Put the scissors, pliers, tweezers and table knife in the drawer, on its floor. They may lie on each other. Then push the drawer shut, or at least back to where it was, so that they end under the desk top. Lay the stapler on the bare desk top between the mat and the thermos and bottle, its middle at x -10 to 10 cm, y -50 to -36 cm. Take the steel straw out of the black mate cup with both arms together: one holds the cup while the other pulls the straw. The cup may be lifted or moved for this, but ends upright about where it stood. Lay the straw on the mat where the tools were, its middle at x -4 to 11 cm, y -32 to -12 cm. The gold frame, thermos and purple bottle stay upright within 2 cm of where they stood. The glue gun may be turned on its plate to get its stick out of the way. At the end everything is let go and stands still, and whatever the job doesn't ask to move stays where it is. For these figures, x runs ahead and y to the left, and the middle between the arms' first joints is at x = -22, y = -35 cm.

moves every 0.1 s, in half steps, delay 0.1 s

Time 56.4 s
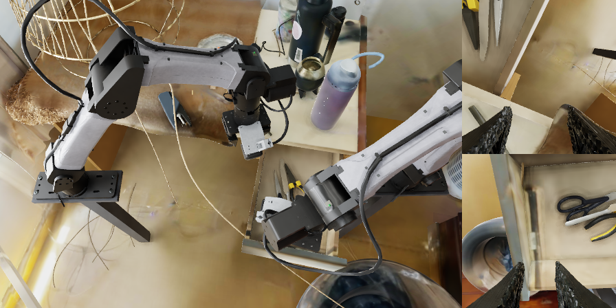C563 R536683294497600501532500595033 L507683352498599490404495472060

R493492585499518495495 L419450545489504510507
R495492586499518495500 L415456540490502508508
R496492584499518495500 L412458538492502509505
R494490583499518495500 L408464533496502507500
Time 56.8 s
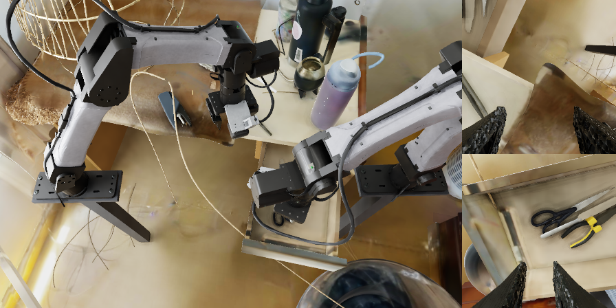C563 R533683308497600501545500589029 L497679362495599486406491468071

R494490580499516495500 L407466530499502506500
R487488579498516496500 L402474527503500507500
R480484579499514497500 L404478531506500506500
R476486579499514497500 L404484535509500505500
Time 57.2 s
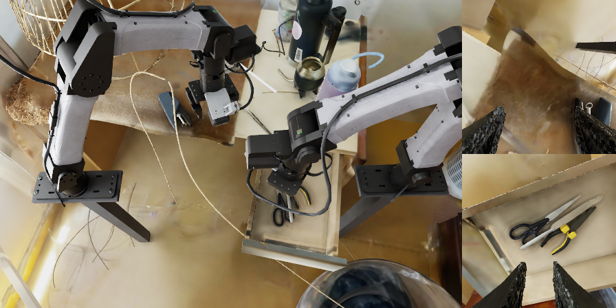C563 R531681322498600501556500583029 L484677367492598484408487464071

R479492578499514495500 L410486541512500503500
R484498581498514492500 L412488545515500502500
R486500581496516491500 L414488546516500500500
R485498580497516493500 L416488547518500501500
